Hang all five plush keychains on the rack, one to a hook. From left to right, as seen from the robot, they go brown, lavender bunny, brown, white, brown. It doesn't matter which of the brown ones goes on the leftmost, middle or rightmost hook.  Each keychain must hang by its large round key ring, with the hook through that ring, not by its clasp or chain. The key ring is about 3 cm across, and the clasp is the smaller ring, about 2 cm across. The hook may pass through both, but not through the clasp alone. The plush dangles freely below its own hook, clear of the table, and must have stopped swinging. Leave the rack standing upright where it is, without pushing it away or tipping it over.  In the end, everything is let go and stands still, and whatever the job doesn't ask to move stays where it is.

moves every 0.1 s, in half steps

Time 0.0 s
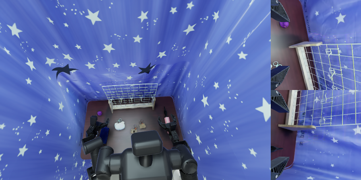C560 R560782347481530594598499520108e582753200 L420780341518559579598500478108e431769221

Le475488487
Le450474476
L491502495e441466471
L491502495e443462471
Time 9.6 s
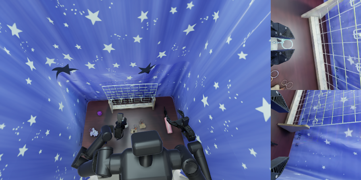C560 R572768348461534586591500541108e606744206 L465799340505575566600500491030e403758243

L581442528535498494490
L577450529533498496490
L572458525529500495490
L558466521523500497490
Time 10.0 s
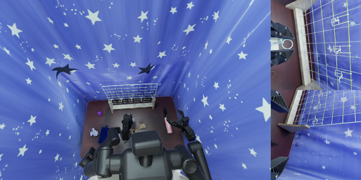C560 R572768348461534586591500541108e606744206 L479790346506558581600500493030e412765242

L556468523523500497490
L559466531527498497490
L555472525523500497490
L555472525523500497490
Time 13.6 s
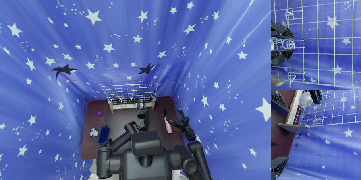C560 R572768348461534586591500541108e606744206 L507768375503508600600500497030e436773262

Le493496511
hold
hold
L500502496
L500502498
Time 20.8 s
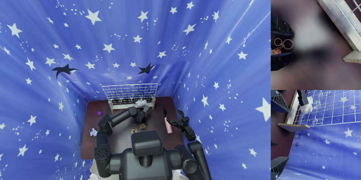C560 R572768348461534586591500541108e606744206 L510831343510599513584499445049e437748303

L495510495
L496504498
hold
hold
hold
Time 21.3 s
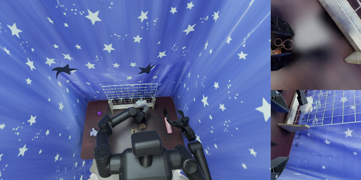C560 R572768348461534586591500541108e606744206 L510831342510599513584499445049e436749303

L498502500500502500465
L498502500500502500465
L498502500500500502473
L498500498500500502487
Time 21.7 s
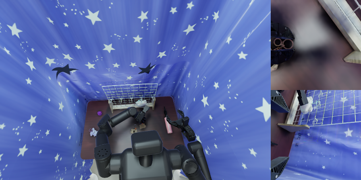C560 R572768348461534586591500541108e606744206 L510831342510599513583499445029e436749303

L498500498500500502487
L498500498500500500487
hold
hold
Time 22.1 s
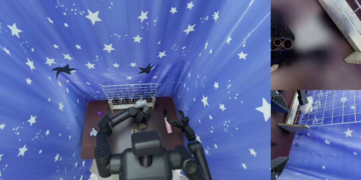C560 R572768348461534586591500541108e606744206 L510831342509599513584500445029e436749303

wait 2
L500488496
L501474494
L503450494507498495490
L504432498513496491490
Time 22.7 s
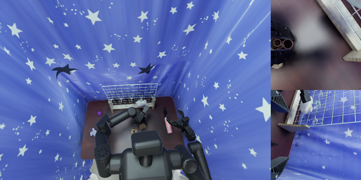C560 R572768348461534586591500541108e606744206 L509824341510598516584500446029e432749301

L506424497522492484490
L510422497528490481490
L511422495533488480490e442506463
L514422498533488480490e450504466
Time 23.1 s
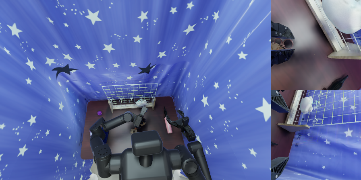C560 R572768348461534586591500541108e606744206 L511809342520591537588500453029e422751295

L516424500532490482490
L520426502532490482490
L525428511532488484490
L530432516532488484490
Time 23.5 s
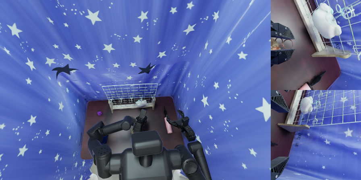C560 R572768348461534586591500541108e606744206 L514797343524579557592500460029e418753289

L540438523534490484490
L543446525534490486490
L551456526532490486490
L553460530532490486490
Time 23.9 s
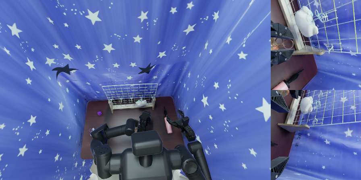C560 R572768348461534586591500541108e606744206 L523783351526556579595500469029e424758286

L550466534533490490490
L550468538533488490490e561536481
L550466538533488490490e563534479
L544466537531488490490
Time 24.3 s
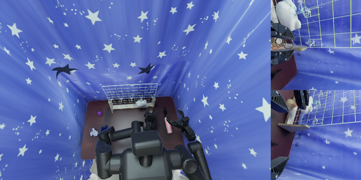C560 R572768348461534586591500541108e606744206 L532774360522532592597500477029e435764284

L534462534529490493490
L527462529525492495490
L518460522516494498490
L510462517510496499490e525506497
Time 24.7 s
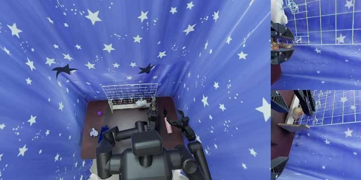C560 R572768348461534586591500541108e606744206 L537767365517516597598500482029e442765285

L505474511506498499490e513506491
L499494506
hold
L498498504
L498498504
L500498504
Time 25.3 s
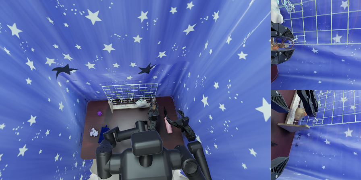C560 R572768348461534586591500541108e606744206 L537765366517515597599500483029e443766284

L500498502
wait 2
L496498514
L495498526
L493500521
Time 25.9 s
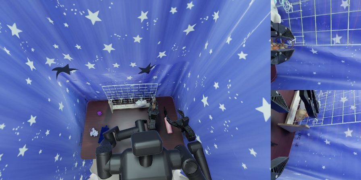C560 R572768348461534586591500541108e606744206 L536764369517515597599499483029e443765285

L494504517
L496510518
L494508517
L496508514
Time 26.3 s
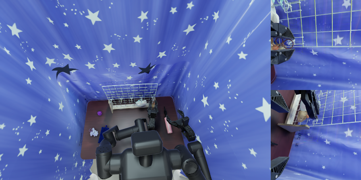C560 R572768348461534586591500541108e606744206 L536766372517515597599499483029e443765285

L497508512
L497510512
L497510512
L497510512
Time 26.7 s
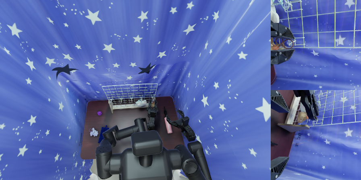C560 R572768348461534586591500541108e606744206 L536768374517515597599499483029e443765285

L497506508
L498502504
hold
hold
hold
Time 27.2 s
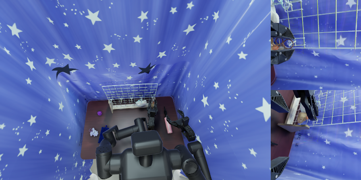C560 R572768348461534586591500541108e606744206 L535768374517515597599499483029e443765286

L500500500500500500522
L500500500500500500522
L500500500500500500518
L500500500500500500507
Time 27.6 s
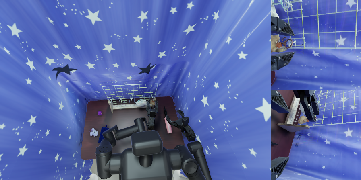C560 R572768348461534586591500541108e606744206 L535768374517515597599499483048e443765286

hold
hold
hold
hold
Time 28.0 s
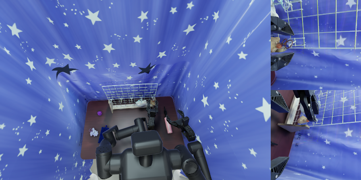C560 R572768348461534586591500541108e606744206 L535768374517515597599499483049e443765285

L498500486
L498500470
L499506443500506500500
L499512427500510500500
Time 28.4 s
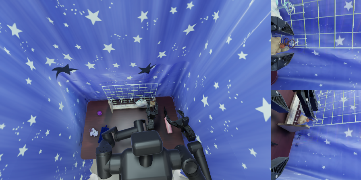C560 R572768348461534586591500541108e606744206 L534768368519514597598500481049e440766283

L496512445498506500500
L496514445498510500500
L494516435500516500500
L491526426498518502500e445506455
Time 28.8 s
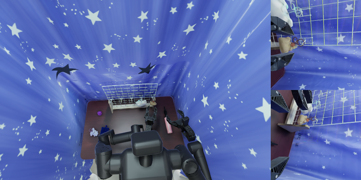C560 R572768348461534586591500541108e606744206 L532771357526514596596500474049e431766278

L490528428498520500500e445504451
L484532428498520500500
L482532431498518502500
L486532430487518505500
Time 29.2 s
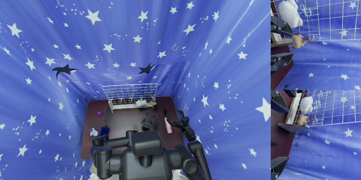C560 R572768348461534586591500541108e606744206 L529776344538516591592500461049e420765271

L484534430479518508500
L488520448485514506500
L491518457481510508500
L491524455472512513500e481490494
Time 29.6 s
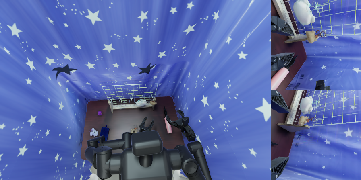C560 R572768348461534586591500541108e606744206 L527783333545532583588500452049e413762269

L487518456470510517500
L485516458470508517500
L487516458470506517500
L486516462472504517500
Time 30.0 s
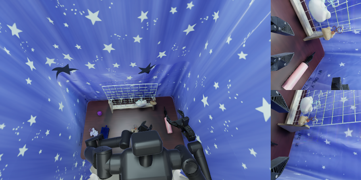C560 R572768348461534586591500541108e606744206 L523789323543556570586499448049e413761270

L489518460472502517500
L489520460472500517500e533516508
L490524465472500517500e537518508
L488530464470500519500
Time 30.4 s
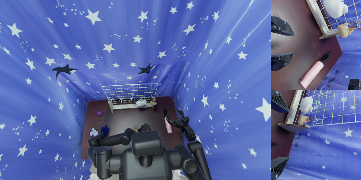C560 R572768348461534586591500541108e606744206 L520794315535575556585499448049e418761275

L488532464470500519500
L490532467470500519500
L483538472471502523500e497392643
L477540477475504525500
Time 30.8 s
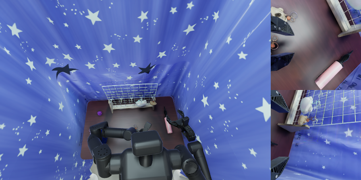C560 R572768348461534586591500541108e606744206 L518802307524590536586498449049e420750294

L483542476473504523500
L487544474471502521500
L488546478469500521500
L490544479472500519500e534470538
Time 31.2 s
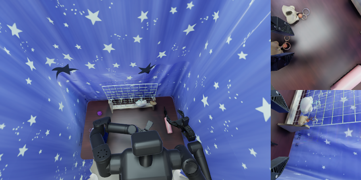C560 R572768348461534586591500541108e606744206 L515810301511598515586498448049e425745301

L495530489482500512500e524462539
L494526499491502509500
L494528497491502507500
L495526493491500507500
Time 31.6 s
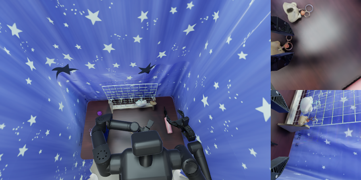C560 R572768348461534586591500541108e606744206 L515816300505600506586499448049e429740307

L497520494493500505500e519468526
L499518492493502505500e520458533
L494514501497502506500
L494516499495500505500
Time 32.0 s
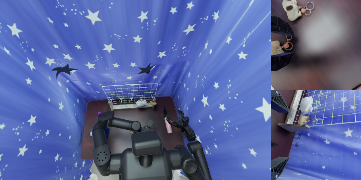C560 R572768348461534586591500541108e606744206 L514819300502600502586499449049e432735310

L497516494494500503500e514478516
L499514494496502504500e518474518
L494508501
L496504498
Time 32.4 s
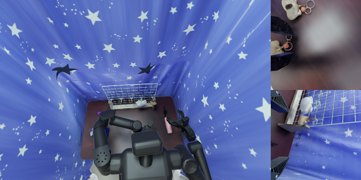C560 R572768348461534586591500541108e606744206 L514821299501600500586500448049e434733312

L498502496
L498502496
L498502496
L498502496
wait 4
L504518500498500500492
L510538501498500500492
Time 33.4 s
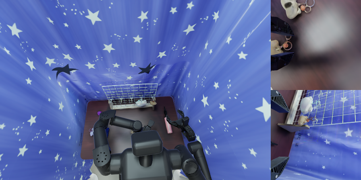C560 R572768348461534586591500541108e606744206 L515823299501600499585499448046e435733312

L508550501500500502494
L504548496
L502534498
L498518498
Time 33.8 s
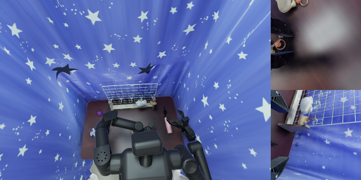C560 R572768348461534586591500541108e606744206 L516831299500600499585500448042e438736311

L498508498
L493504487
L488502480
L487502476
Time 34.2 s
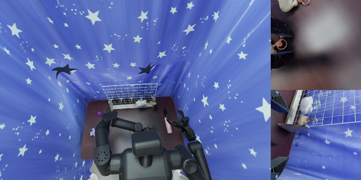C560 R572768348461534586591500541108e606744206 L515831297500600500585500448042e437737311

L490502483
L492502485
L489502487
L490502485e494492501
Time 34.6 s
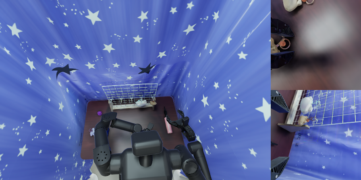C560 R572768348461534586591500541108e606744206 L514831295500600500586500448042e436738310

L490500485e494492503
L488500484
L491500489
L496500496
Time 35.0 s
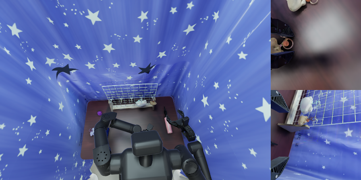C560 R572768348461534586591500541108e606744206 L512831293500600499585500448042e435737310

hold
hold
hold
L498500498498500500473
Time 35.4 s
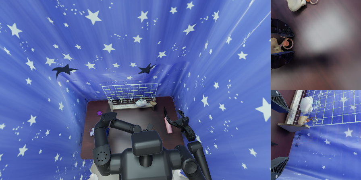C560 R572768348461534586591500541108e606744206 L512831293500600499585499448039e435737310

L498500498498500500473
L498502502500500500479
L498502502500500500486
L498500502500500500486
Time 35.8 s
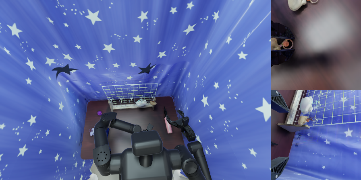C560 R572768348461534586591500541108e606744206 L512831293500600499585499448030e435737310

L498500502500498500486
hold
hold
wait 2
L498488498
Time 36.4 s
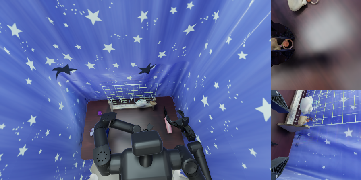C560 R572768348461534586591500541108e606744206 L512831293500600499586499448030e434737310

L498476498
L503452494504500496490
L504436496511498493490
L502414498520494486490
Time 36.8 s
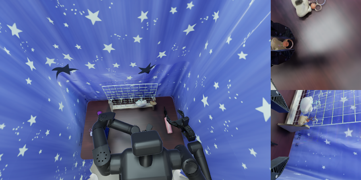C560 R572768348461534586591500541108e606744206 L511822292502600504587500450030e430734310

L500400504526492483490e461464503
L497396512528492481490e463454508
L489402525530492483490
L481414542530492483490
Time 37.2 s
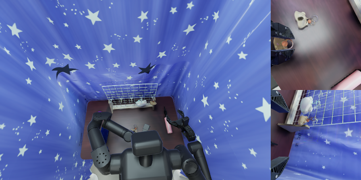C560 R572768348461534586591500541108e606744206 L509802297513596525590500456030e422727310

L480422554530492483490
L477438562528492487490e458448497
L477454560523492489490e464450496
L480464554521494492490
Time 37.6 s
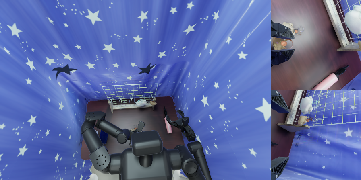C560 R572768348461534586591500541108e606744206 L505791309519588544592499462030e413720308

L478470554521494492490
L479472560523494491490
L478478554521494492490
L480480554521494492490
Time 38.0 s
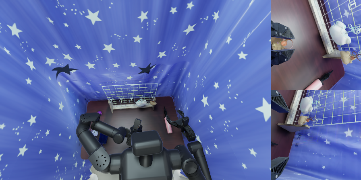C560 R572768348461534586591500541108e606744206 L501786321522579558594499466030e406717304

L479478560521492492490
L477482560519492494490
L479482562521492494490
L476480566525492493490
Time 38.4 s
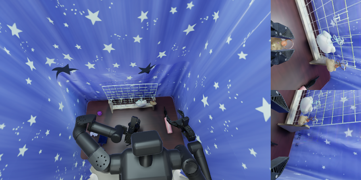C560 R572768348461534586591500541108e606744206 L497782332522569569596499470030e401716300

L479484558521494494490
L477486558519494494490
L478480566523492493490
L477484560521492494490
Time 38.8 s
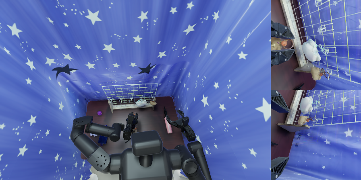C560 R572768348461534586591500541108e606744206 L492777346521554581597499476030e397717296

L479482556521492496490e490522481
L479476560523492497490e490524481
L483476558521492494490
L490486533512496497490
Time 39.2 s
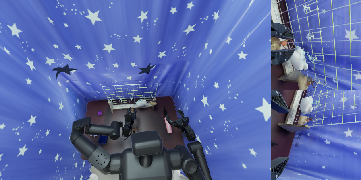C560 R572768348461534586591500541108e606744206 L488773357518542589598500481030e396720293

L492478533512496497490
L490462547519496496490
L491458543517496496490
L497462528510498497490e495502493
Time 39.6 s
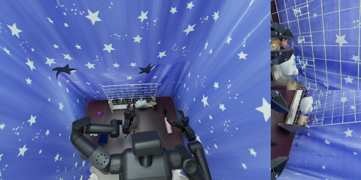C560 R572768348461534586591500541108e606744206 L486767364516533593599500483030e396720293

L500474516e497504494
L501488506
L504496500
L504496500
L504496500
L504496500
L502496500
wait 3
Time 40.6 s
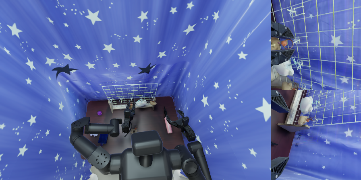C560 R572768348461534586591500541108e606744206 L486765365516531594599499483030e395721292

L503500510
L506500521
L501504526
L497506524
